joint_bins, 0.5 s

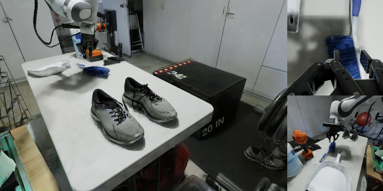R joints 5 21 22 -105 12 128 96, 566 333 115, -7 30 -95, 98 21 0, 40. Camera 145 -606 436, 57 63 -53, 73 -68 -3

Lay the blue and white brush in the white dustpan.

135 138 128 141 123 126 136 114
